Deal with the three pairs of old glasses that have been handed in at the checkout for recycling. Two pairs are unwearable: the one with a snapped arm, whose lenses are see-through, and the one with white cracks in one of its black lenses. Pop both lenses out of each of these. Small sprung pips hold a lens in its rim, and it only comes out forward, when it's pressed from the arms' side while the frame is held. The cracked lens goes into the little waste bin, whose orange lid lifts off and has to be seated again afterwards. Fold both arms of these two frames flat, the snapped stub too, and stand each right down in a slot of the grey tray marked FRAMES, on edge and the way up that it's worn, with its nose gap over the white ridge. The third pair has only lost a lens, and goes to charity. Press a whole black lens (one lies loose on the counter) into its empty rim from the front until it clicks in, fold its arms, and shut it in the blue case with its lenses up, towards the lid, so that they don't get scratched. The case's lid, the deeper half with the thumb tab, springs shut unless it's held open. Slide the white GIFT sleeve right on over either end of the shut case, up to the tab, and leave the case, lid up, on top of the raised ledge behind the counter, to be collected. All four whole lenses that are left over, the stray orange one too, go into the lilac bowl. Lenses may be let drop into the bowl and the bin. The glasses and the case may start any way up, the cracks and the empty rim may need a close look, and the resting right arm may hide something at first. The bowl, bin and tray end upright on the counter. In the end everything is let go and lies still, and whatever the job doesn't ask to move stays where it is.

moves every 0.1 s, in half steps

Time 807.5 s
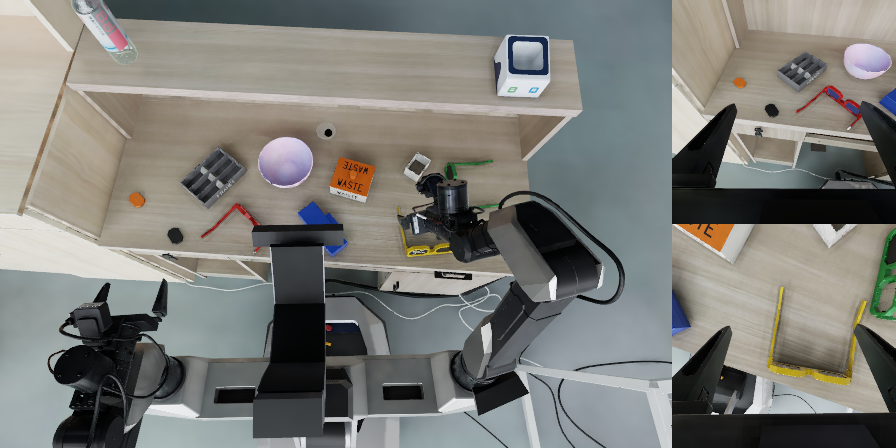C573 R547717323481583553596505526106 L398682275496530595600496505106

L504482510497502499500
L506468520493506500500
L513440551488512500491
L523420573486518500491
L531422597484518501488
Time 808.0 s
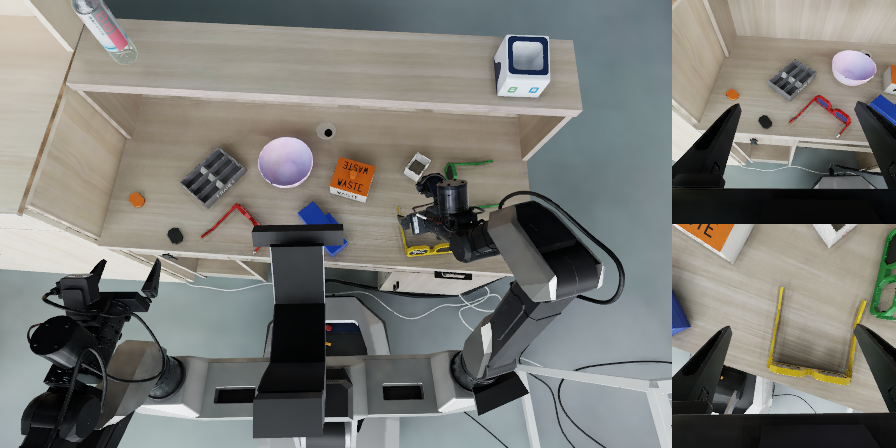C573 R547717323481583553596505526106 L401668286505536593600495496096

L540434607482518502492
L544458617482514502489
L574470619483528499492
L564492618483518504489
L568500618486516504492
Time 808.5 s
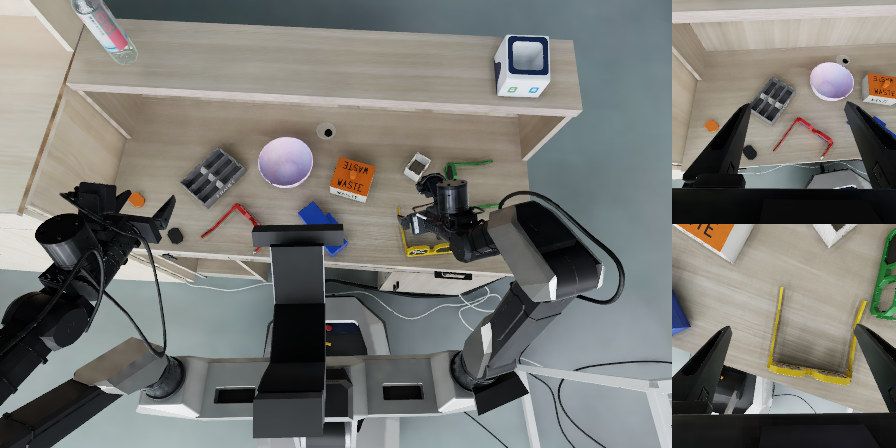C573 R547717323481583553596505526106 L413658314517546587598495483079

L578518611486516504489
L583526608486516504492
L591540598487516506489
L594548592489516505492
L599560581489516505489
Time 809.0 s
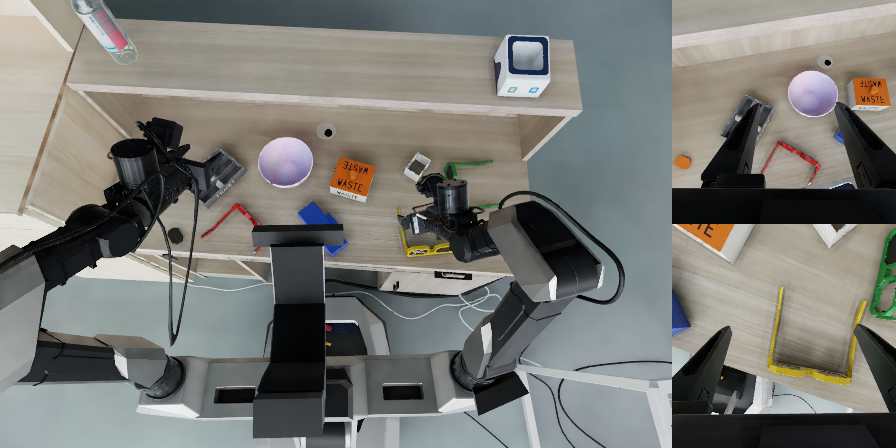C573 R547717323481583553596505526106 L434665338526555580596496471061

L601566576489516505492
L603574565490516506489
L603580558492514505492
L605586545492514505489
L605592538492514505492
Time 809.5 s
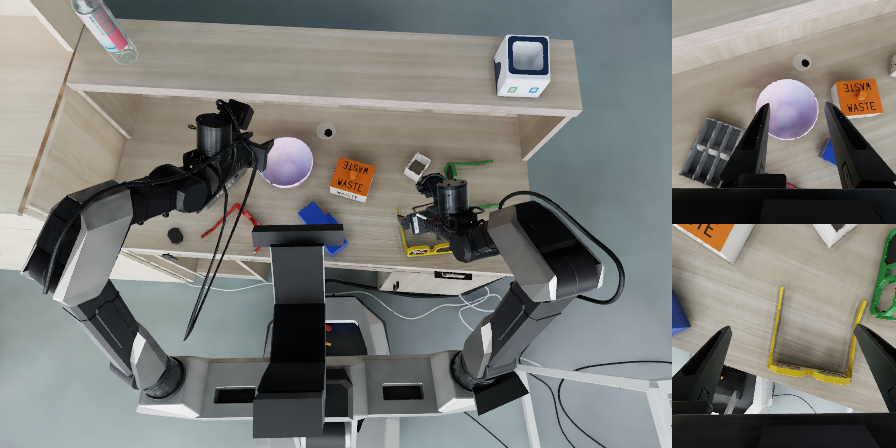C573 R547717323481583553596505526106 L458681353533560572592497460044

L604596526492514505494
L604600519493514507500
L602602508493514507500
L601606502493514507500
L596608491493514507500
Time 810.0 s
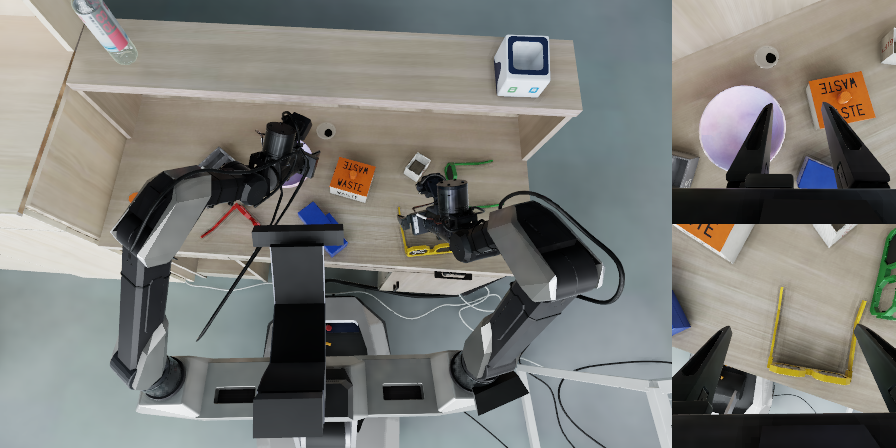C573 R547717323481583553596505526106 L482704357538566565587498451040

L595610485493514507500
L589610476494514506500
L585610470494514506500
L563588472496510505500
L544562476496506505500
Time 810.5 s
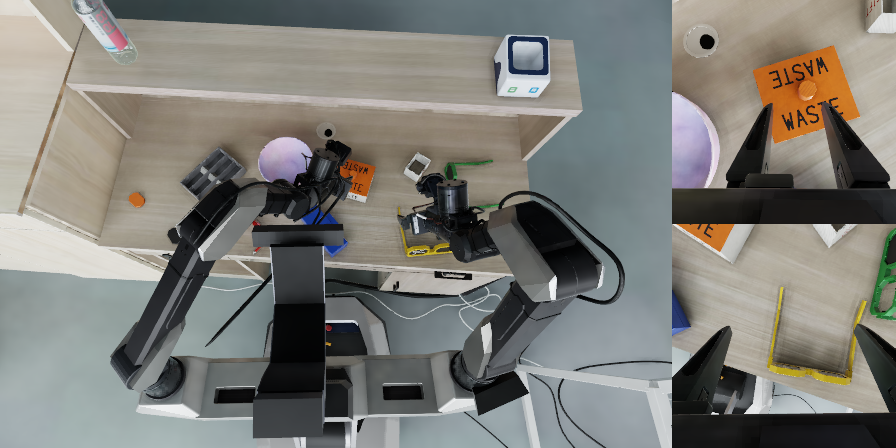C573 R547717323481583553596505526106 L501727352542570558582499443040

L520528490
L508508497
L501504497
L500506496
L500506496
L500506496
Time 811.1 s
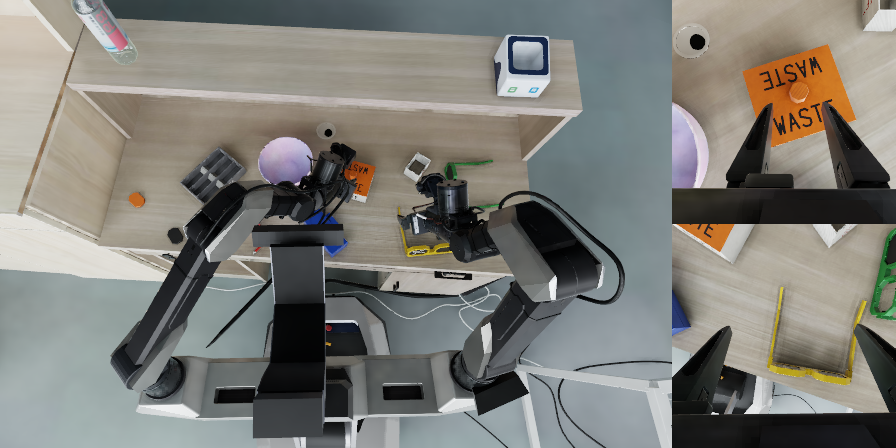C573 R547717323481583553596505526106 L503728352542570558582499442040

L500506496
L501504497
hold
L505512504
L510524508
L512530511
L510528512
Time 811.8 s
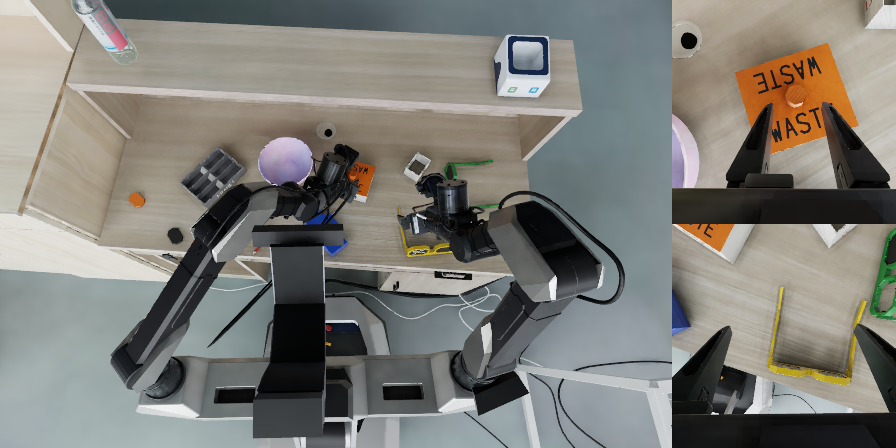C573 R547717323481583553596505526106 L505732353541570558582499442040

L507520515
L504514514
L501512513
L501512513
L503512512
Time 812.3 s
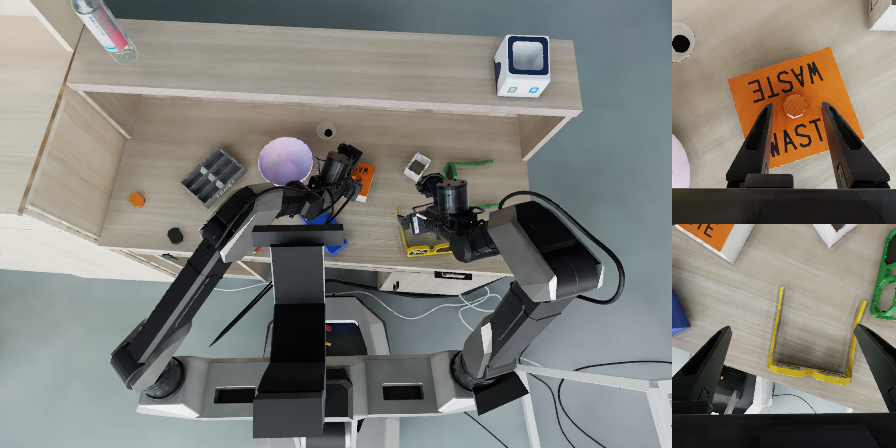C573 R547717323481583553596505526106 L507735355541570558582500442040

L503512512
L499510510
L497506507
L496502505
L496502505
L495502503
L495502503
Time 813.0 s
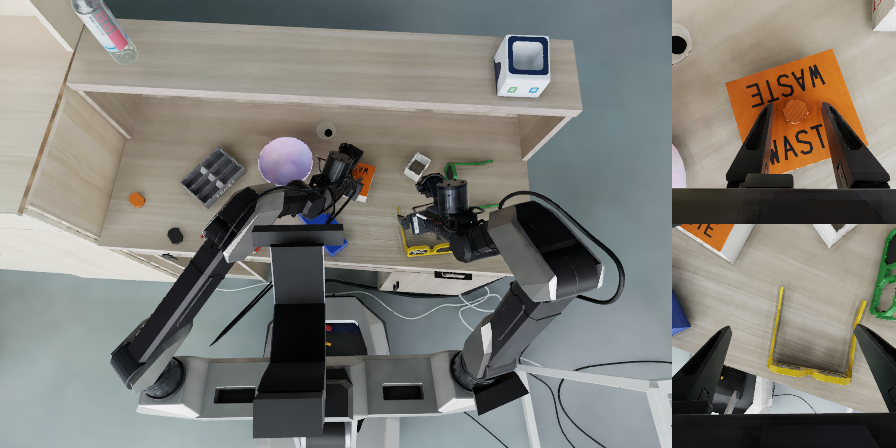C573 R547717323481583553596505526106 L507736356541570558582500442040

L497500502
hold
hold
hold
L500502500500502500460
L500500500500502500460
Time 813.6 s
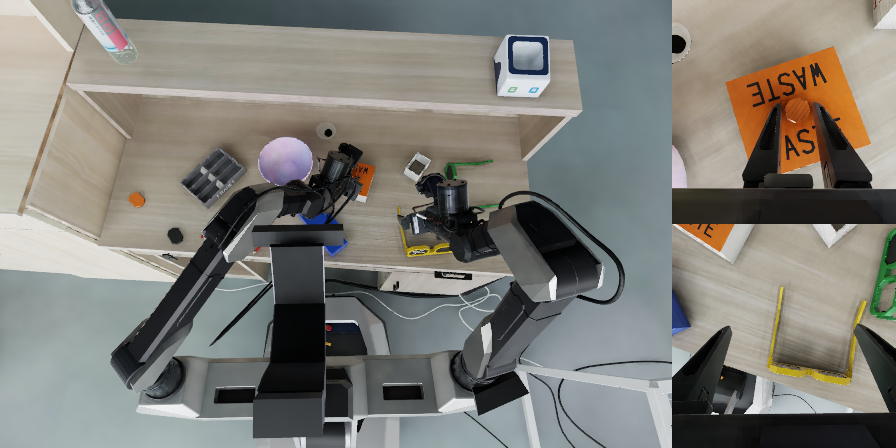C573 R547717323481583553596505526106 L507737356542570558581500442022

L498500501500500500475
L498500501500500500482
L500500500500500500482
L500502500500500500482
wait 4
R510490501 L498496501
R517480501 L498494501
R537454505 L500490500
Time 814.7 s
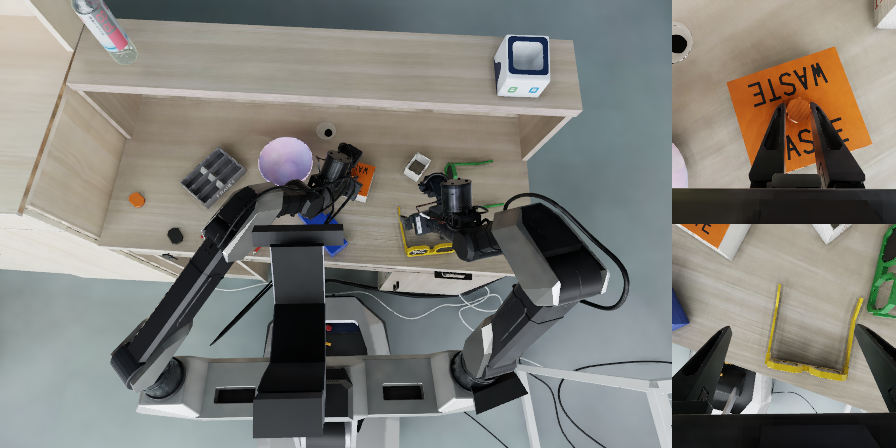C573 R549716322481584551596506527106 L507737356542570558581500442019

R550436508506502501500 L500484500
R547438510508504502500 L511456491500504500490
R534454509507502500500 L518432479
R518476505 L544436443502518499490
R508490502 L568454409502530499490
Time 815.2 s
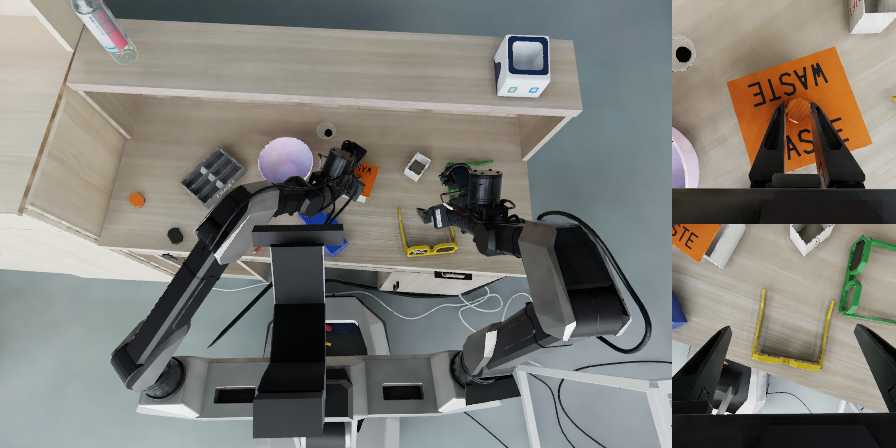C573 R557706323481582554596505527106 L510727350544571554577501436019

L574482386498540501490
L570496379497544502490
L553508390498548501490
L545510400501554497490
L516532428500556496490
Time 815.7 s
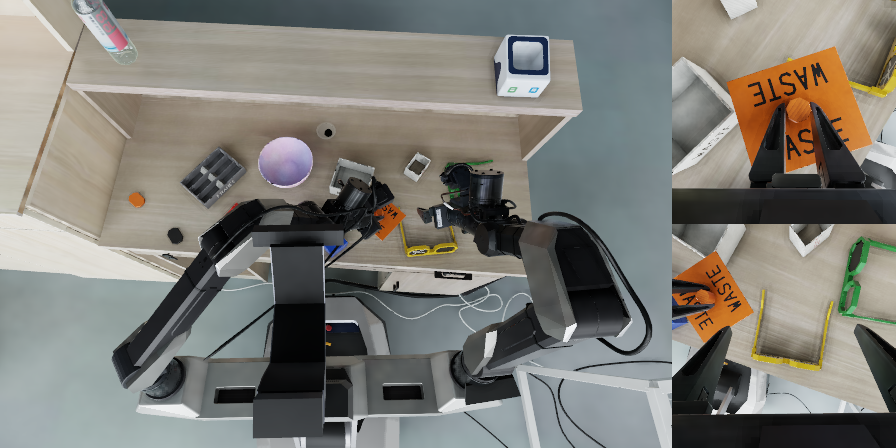C573 R557706323481582554596505527106 L524730323563572529542500409019

L490550452501554494490
L473568487502538496490
L466580503499524498490
L481562503499510498490
L494540502
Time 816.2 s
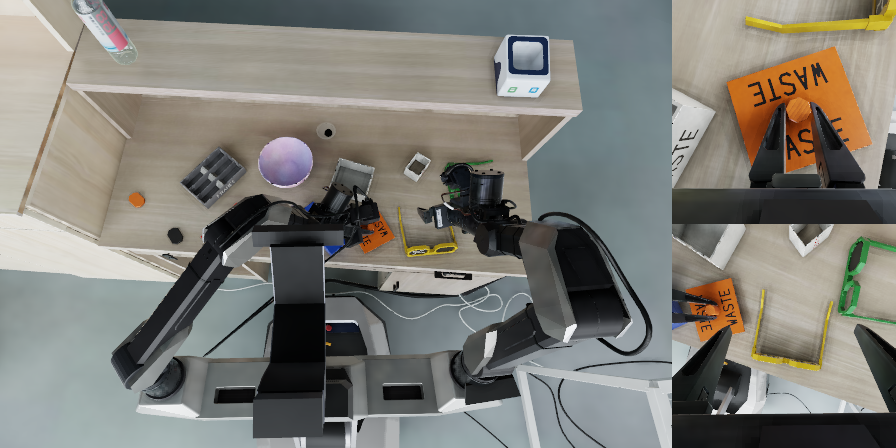C573 R557706323481582554596505527106 L519745320570571512517500402019

L506512498
L509496499
L509492499
L507492500
L507492500
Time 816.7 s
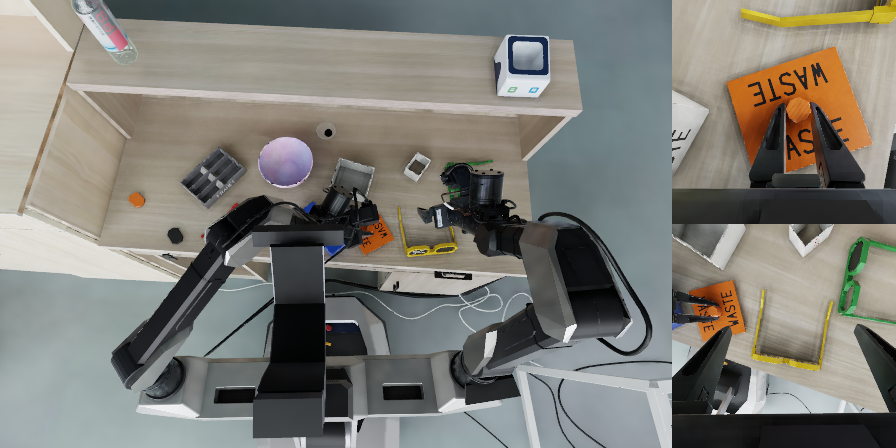C573 R557706323481582554596505527106 L519747320570570512517500401019

L507494500
L506494498
L506496498
L503498498
hold
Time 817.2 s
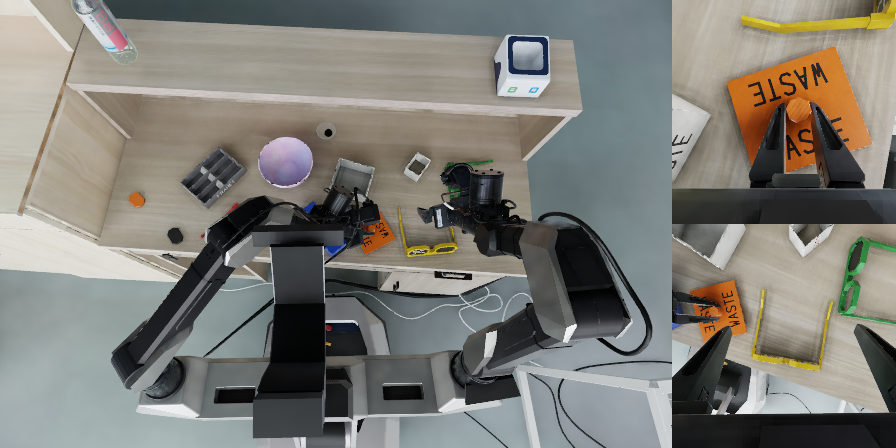C573 R557706323481582554596505527106 L520746320571570512517500401019

hold
L500506500
L500512500
L500512500
L497516499
L498518501
L498516501
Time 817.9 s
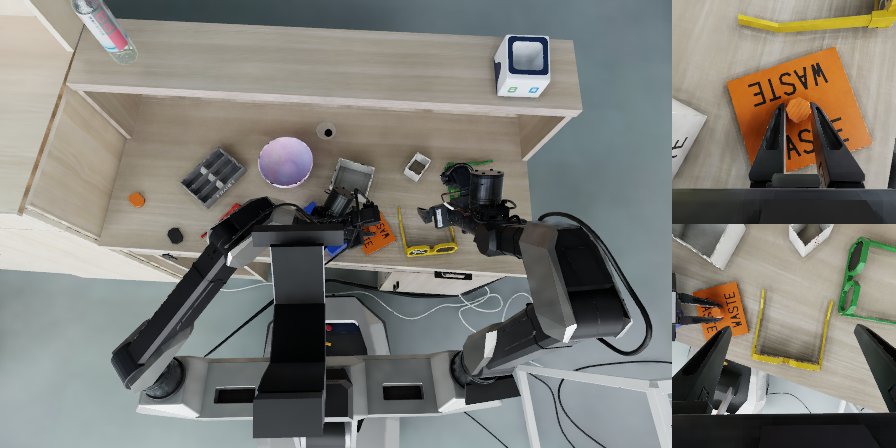C573 R557706323481582554596505527106 L520747320571569512516501401019

L497512502
L500500500500500500490
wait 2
L497504499
L498504501500500500522
L498504501500500500522
L498502501500500500517
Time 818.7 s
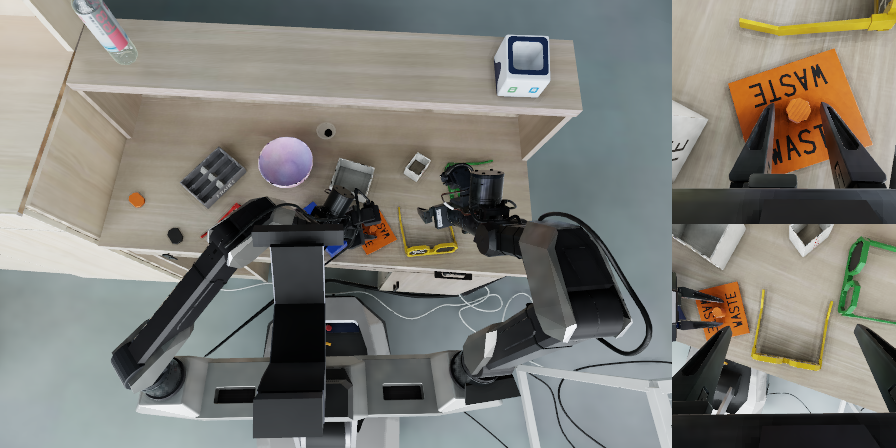C573 R557706323481582554596505527106 L521747320572568512516501401038

hold
hold
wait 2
R481504500502498499495 L489490498
R461510499502496499495 L479480497
R416524494503488498486 L451460498500496500500
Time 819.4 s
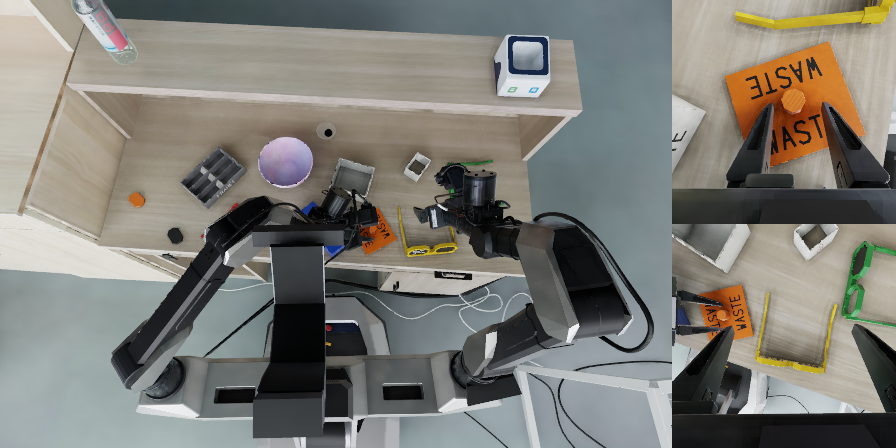C573 R553706324481580556596503527099 L518746319572569512516500401040

R385534490502482496488 L430440502500494500500
R363544483502478496481 L398438508498482501500
R361544482502478496487 L379444518499470503500
R361548479501476494481 L366454517497466507500
R362546484501478494487 L365454515496468505500
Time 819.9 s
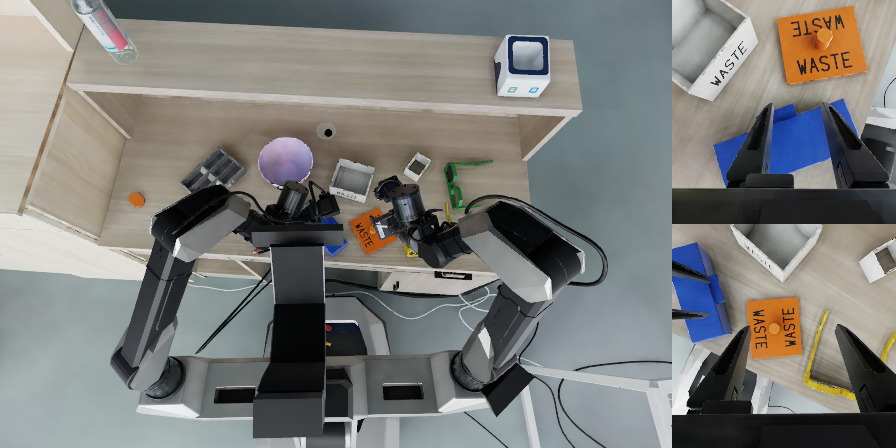C573 R523714322477579557591498541070 L492732321567570524534500406040

R360544485504480495481 L368452516498468504500
R360544485504480495487 L367452518498466504500
R361546482504480495481 L366452517498466504500
R363546483504480495487 L367452518499466503500
R363548483503480493485 L367450518499464503500
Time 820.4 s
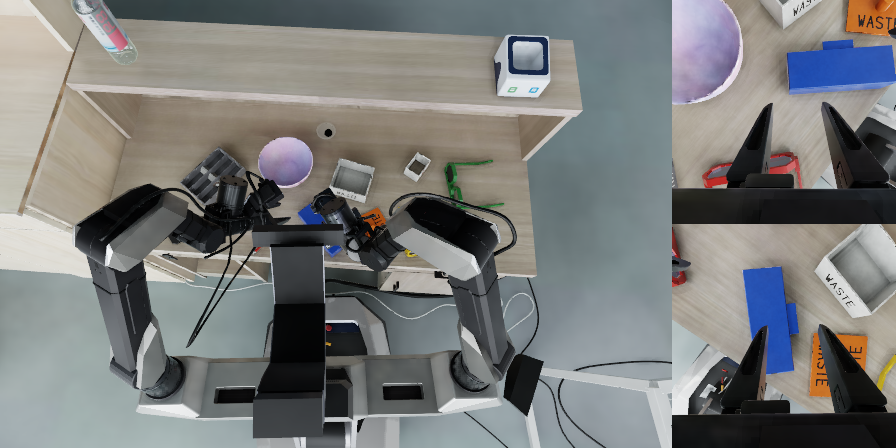C573 R490722320471577557584493553040 L459721326556572541559499420040

R365548482505480492490 L369452517498466504500
R364548480505480492495 L368450516498466504500
R366550479503480493500 L368452516498466504500
R367550481504482495500 L368450516498466504500
R371548480506482494500 L368452516498464504500
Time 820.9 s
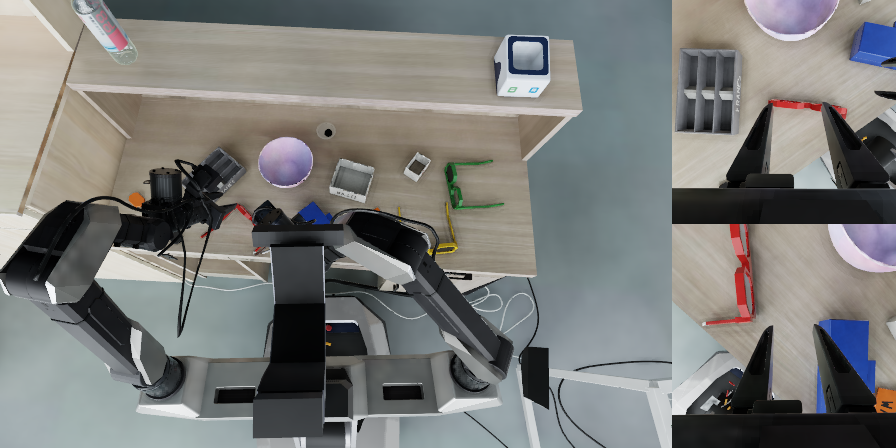C573 R458730319465575556575486565033 L427710329541575552580499440040

R402542480503486493500 L370450519499464503500
R432534482502490496500 L371450518499466503500
R467522490502494496500 L400460514500474504500
R487510494 L429472512500482504500
R496506493 L468486506500492500500
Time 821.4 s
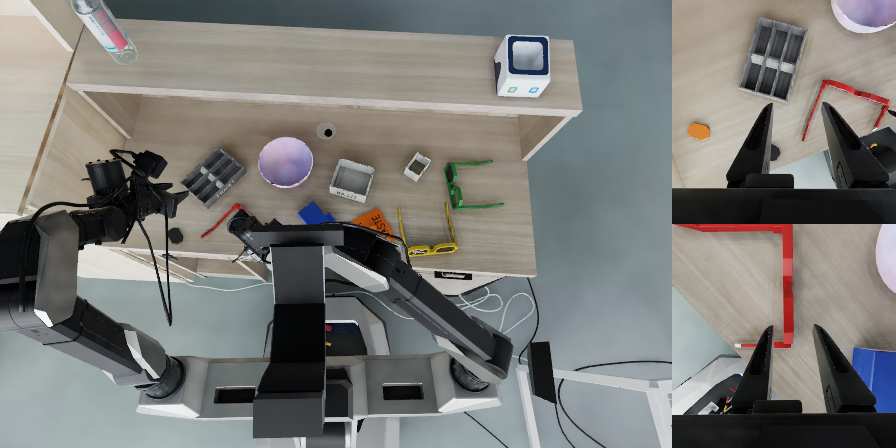C573 R447734317464575555571483569033 L404701333527576559591500458040

R496502493 L487494501
R496502493
R496502493
R497502495
hold
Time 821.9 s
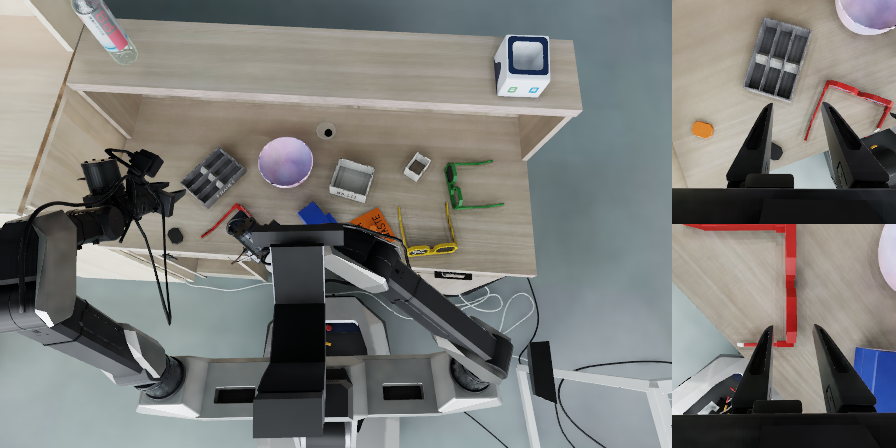C573 R447735317464575555570483569033 L403700333527576560591500459040

hold
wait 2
R495510508
R493520514
R492526517
R496528517
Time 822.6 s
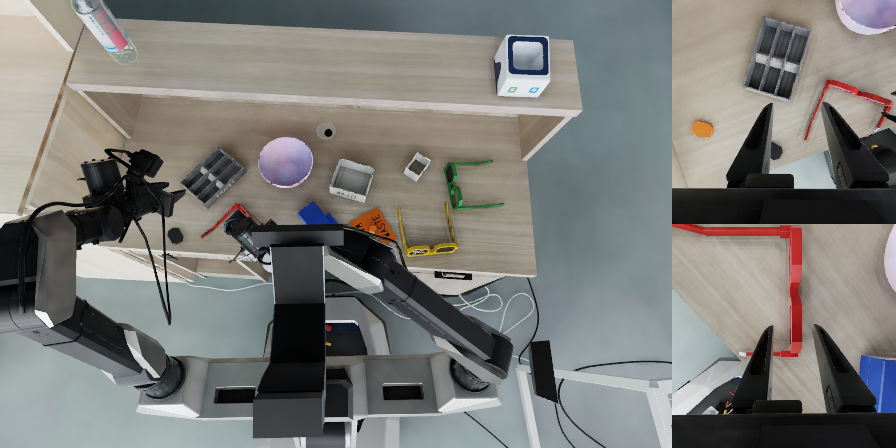C573 R444737318463575556570483569033 L403700333527576559591500459040

R499524517
R500520514
R500518512
R500516512
R499516513
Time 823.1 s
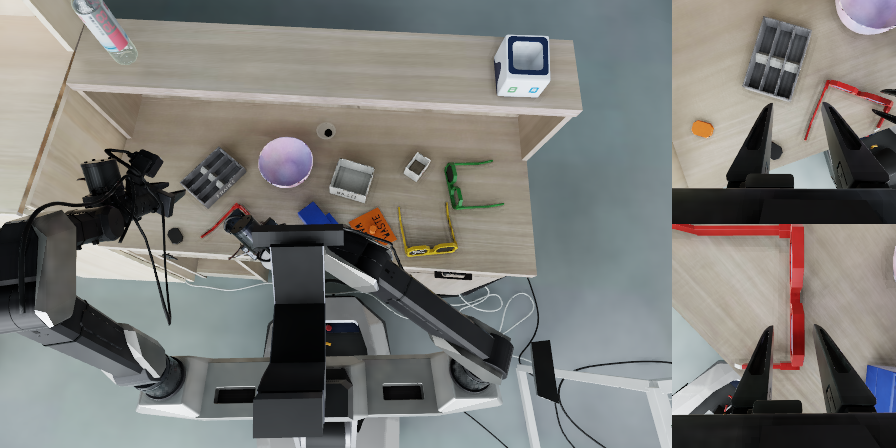C573 R443740320464575556570483569033 L403700333527576559591500459040

R499516513
R502512511
R504508507
R505504504
R503502505
R503502505
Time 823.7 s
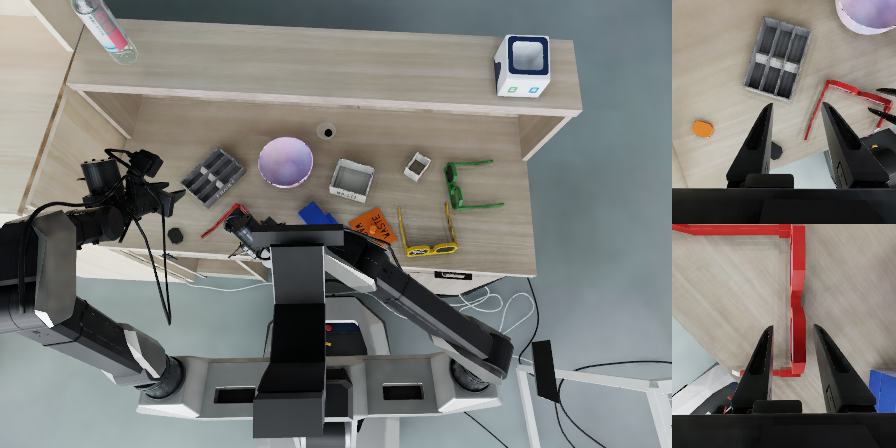C573 R443742321464575555570483569033 L403700333527576559591500459040

R503502505
R502502503
hold
hold
hold
R500500500500500500467
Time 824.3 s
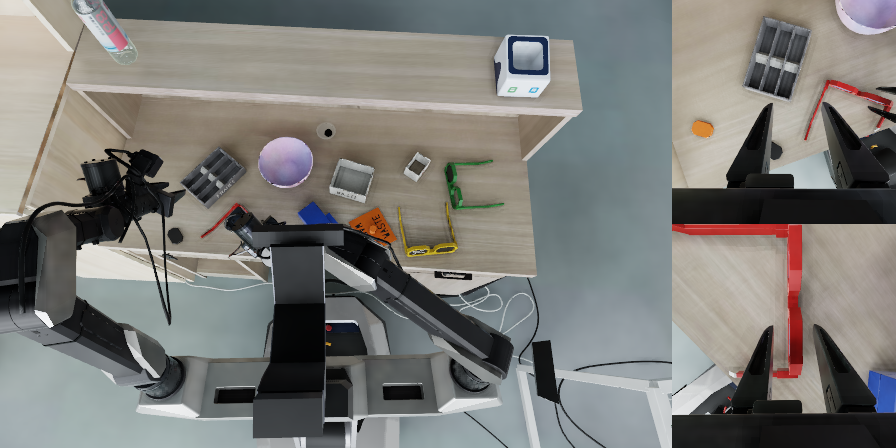C573 R443742322464575555570483569026 L403700333527576559591500459040

R500500500500500500467
R500500500500500500483
R500500500500500500492
R500500500500500500492
R500500500500500500492
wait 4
R500486500
R500474500
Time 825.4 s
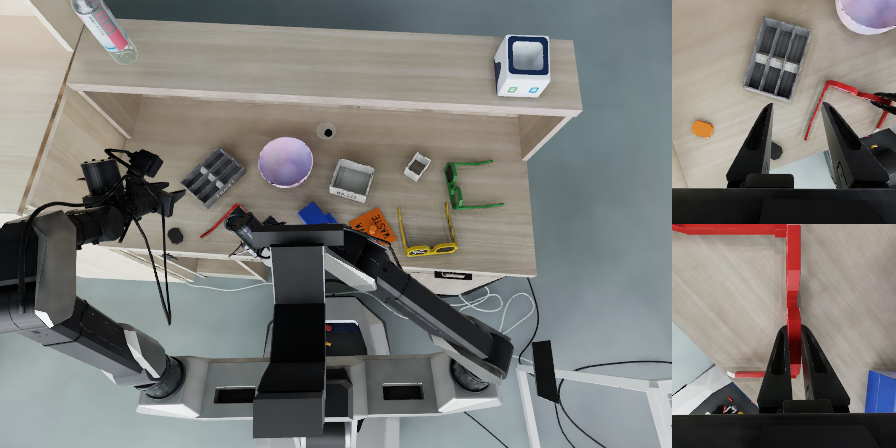C573 R443742322464576555570483569010 L403700333527576559591500459040

R506454501499504506492
R504434507499510513492
R504432514495524529492
R504442514493532540492
R511458514491534541492 L509502504494498494500
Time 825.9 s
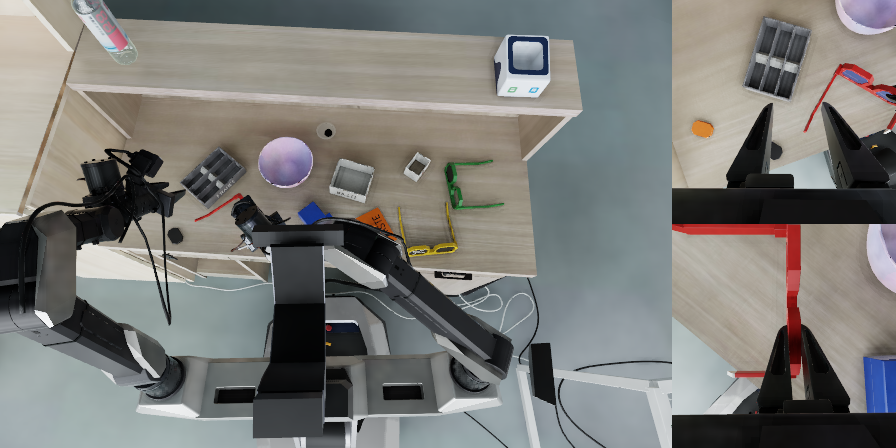C573 R445733323460572557583502556010 L403700333527576559591499459040

R514464515490536540492 L518504505487498487500
R517462520490536540492 L539508513473496472500
R515460519491536541492 L553514516461494461500
R515460519491536541492 L560514523459494458500
R516462518491536541492 L560514523457492459500
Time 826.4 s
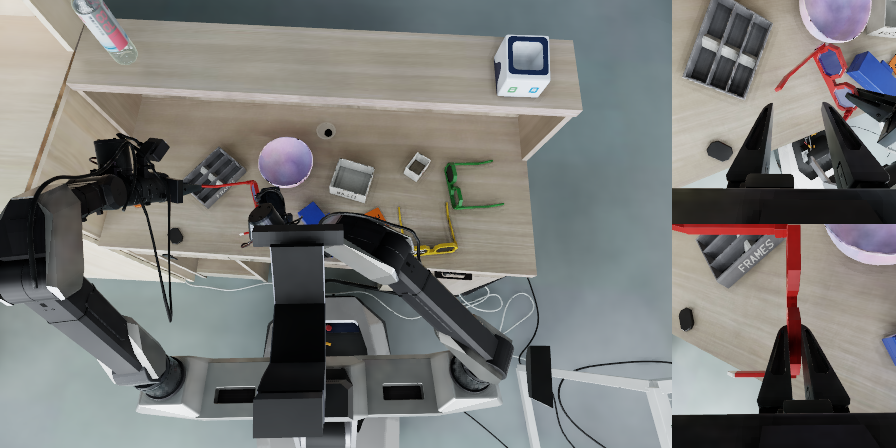C573 R449727326455564563589538524010 L413702335548579539588461471040

R516462518491536541491 L562516522456494457495
R516462518493536540492 L562516522458494456495
R517462520493536540491 L560518523456492457500
R516462518491536541491 L561518521456494457500
R517462520491536541492 L562518520456494457500
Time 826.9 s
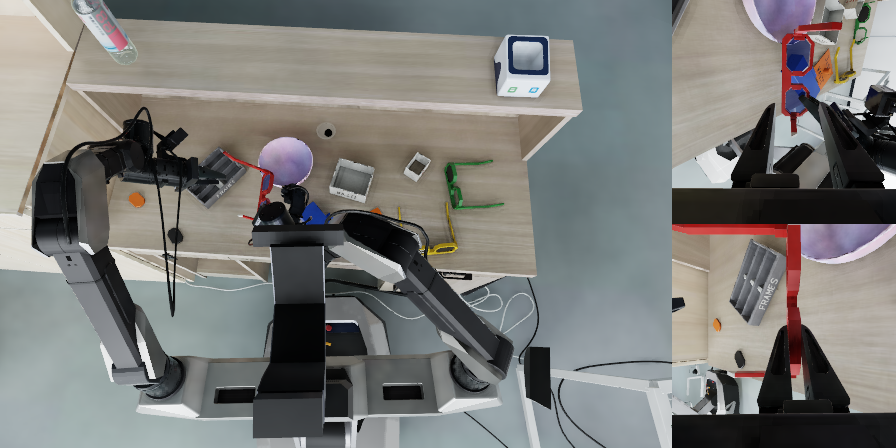C573 R453721329456555571572569492010 L429704340576563515564423500035

R516462518491536541492 L562518520456492457500
R519464519491536541492 L562518520458494456500
R518464517491536539492 L562520520458494456500
R516462518491538539492 L560520519456494457500
R515462516491536541492 L558520517459494458500
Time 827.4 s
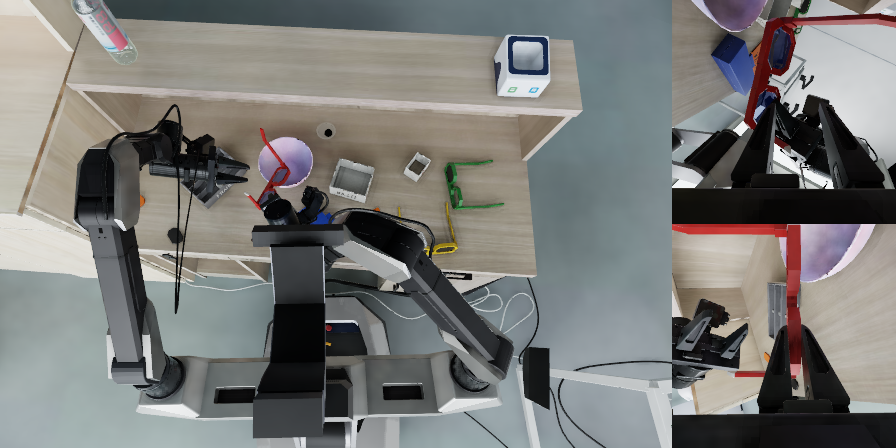C573 R457715333463549579537586464010 L443707344595530502527412539035

R515462516491536541492 L545516514472496471500
R515460516491536541492 L532514506484500482500
R514462515493534540492 L517508501492500491500
R514460515493534540492 L509504499
R510466512495526529492 L505502497
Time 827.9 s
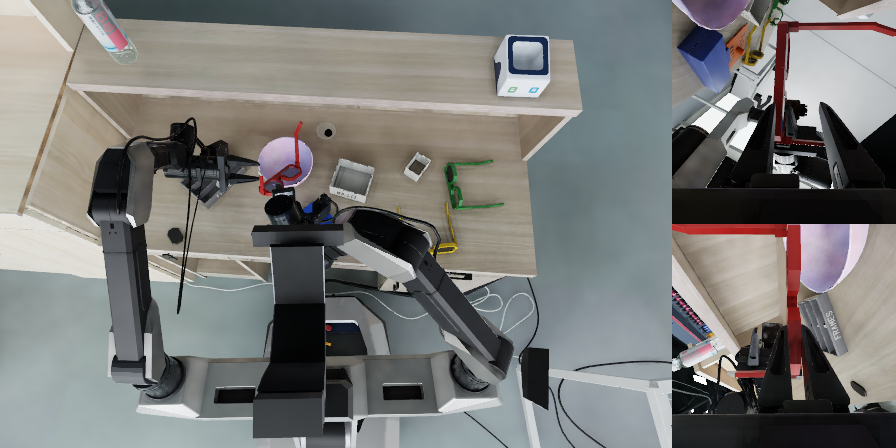C573 R461710336473546585493587451010 L448709346598519501516415550035

R505472508497518521492 L506502498
R500478504499508513492 L506502498
R498484501 L506502498
R498486501 L503502498
R498486501
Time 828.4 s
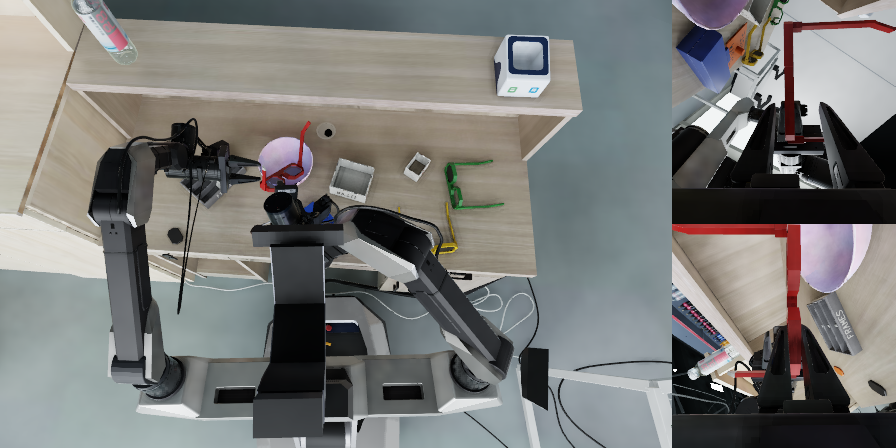C573 R462708337475546585485585450010 L449709346598519501516415549035

R498488501
R498490501
R497492499
R497494499
hold
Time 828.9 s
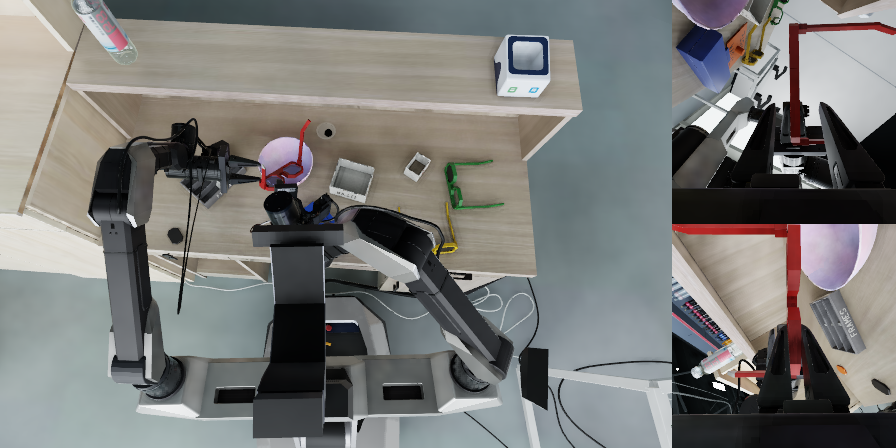C573 R462707337474545585484585450010 L449709346598519501516415549035

hold
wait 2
L514504500
L530510502497500499500
L537510498
L532508498
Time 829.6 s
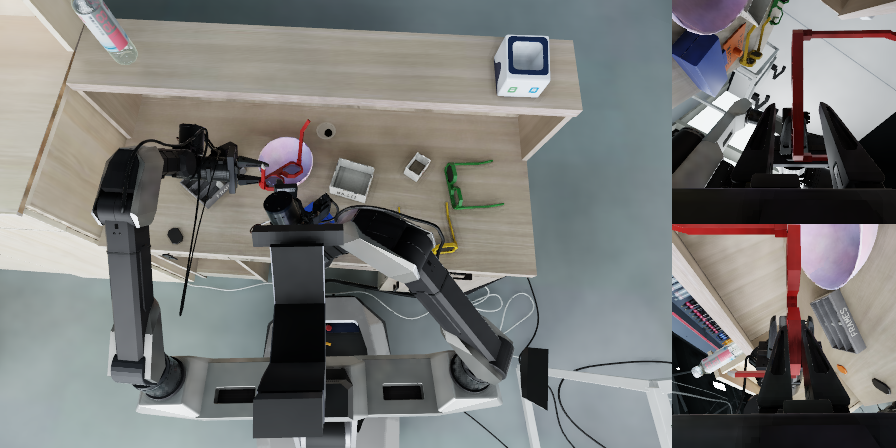C573 R462707337474545585484585450010 L454711346598518500515416551035

L523506499
L519504500
L515502502
L515502502
L514502500
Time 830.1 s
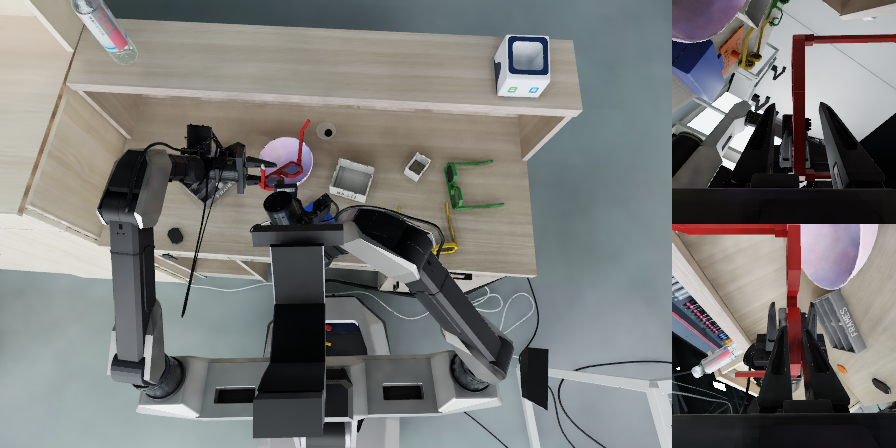C573 R462707337474545585484585450010 L458711346598518500515415551035

L514504500
L512504500
L506502501
hold
hold
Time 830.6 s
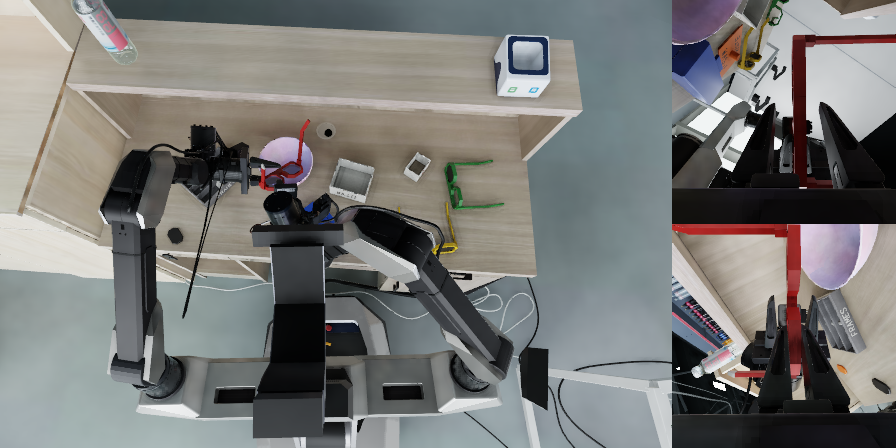C573 R462707337474545585484585450010 L460711346598518500515415550035

hold
L499500503498498501465
L499500503500498500465
L500500500500500500480
L499502498500500500491
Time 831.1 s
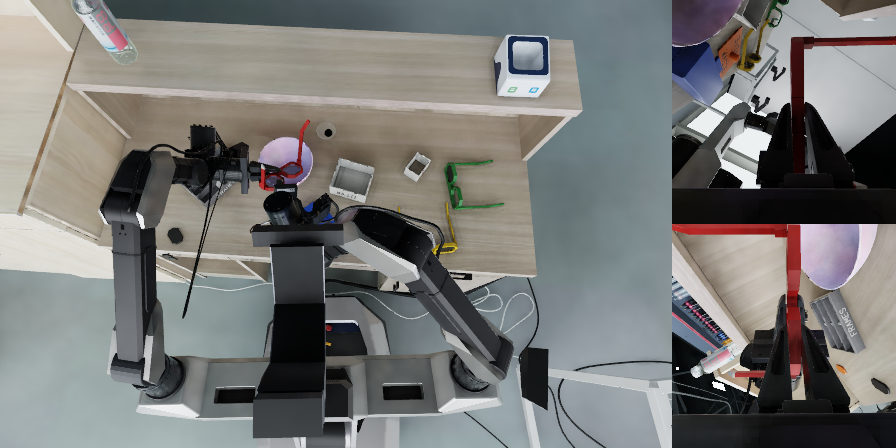C573 R462707337474545585484585450010 L460712346598518501515415551010

L500500500500500500491
L500500500500500500491
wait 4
R500500500500500500523
R500500500500500500523
R502502499500500500517
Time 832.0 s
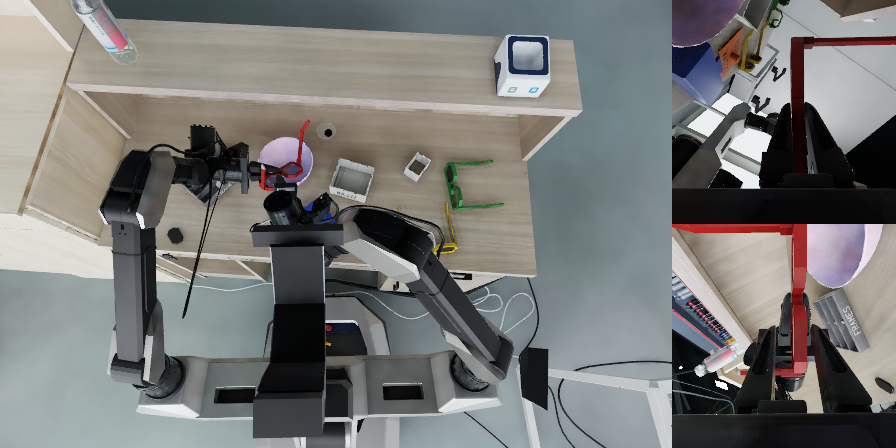C573 R462705338474544586483585451030 L460712346598518501515415551010

R501508497
R501508497
R501508497
R501506497
R504500488
R508492479
R513478461 L497506507514502507491
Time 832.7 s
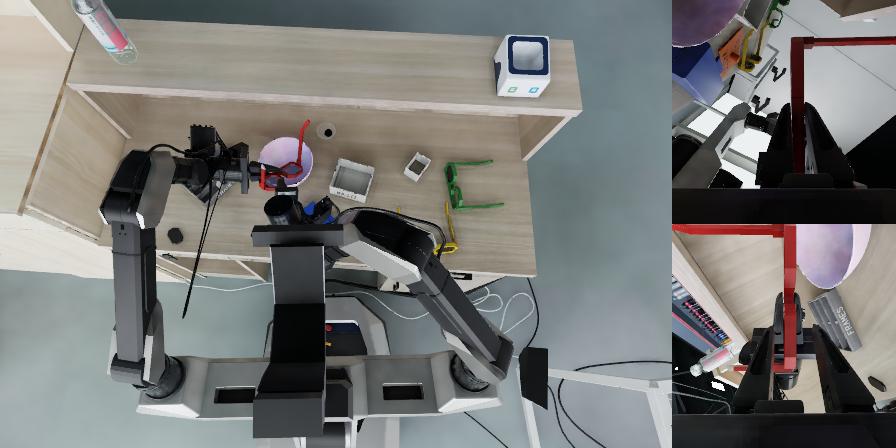C573 R463706334474545585485585450032 L460712346598519501516414548010

R515462450 L494512513529504512491
R516480480494496502490 L493516523539506516491
R514502517486492504490 L491518527545506519491
R519532571480490506481 L489520528546506520491
R519548604477490505485 L489520528546506520491
